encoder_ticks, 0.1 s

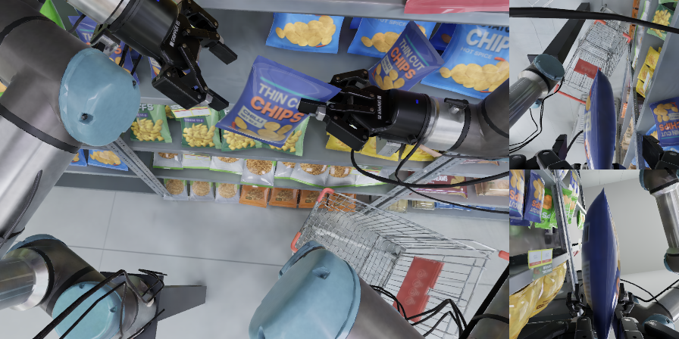R joints 49 -101 105 5 -35 -178, 337 -103 378, 10 99 10, -98 9 17, 24. L joints 59 -105 93 -96 -130 52, 349 15 390, -14 -67 -73, 99 -6 -14, 81. Camera 75 -41 840, 31 2 -95, 6 -100 0
2606,898,3246,2108,1645,21,24,2715,859,3107,956,564,2643,81

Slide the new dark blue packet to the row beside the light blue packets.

2605,897,3244,2111,1645,22,0,2720,853,3098,959,565,2643,81
